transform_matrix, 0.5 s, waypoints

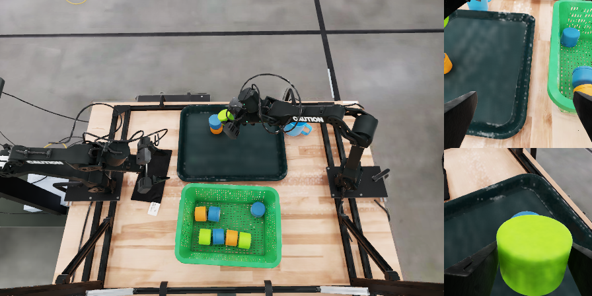R 238 -11 146, 35 67 -65, 88 -47 0, 51. L 18 201 197, 10 -83 -54, -99 -12 0, 80. Camera -301 4 1036, 42 1 -91, -1 -100 -1
right matrix: 0.308 0.884 0.352 0.238 0.574 -0.468 0.672 -0.011 0.759 -0.005 -0.651 0.146; gripper: 0.051
left matrix: 0.062 -0.993 0.105 0.018 -0.538 -0.122 -0.834 0.201 0.841 -0.004 -0.541 0.197; gripper: 0.080

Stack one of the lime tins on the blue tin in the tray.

right matrix: 0.204 0.883 0.422 0.253 0.374 -0.469 0.800 0.014 0.905 -0.006 -0.426 0.141; gripper: 0.038
left matrix: 0.062 -0.993 0.104 0.018 -0.538 -0.121 -0.835 0.201 0.841 -0.004 -0.541 0.197
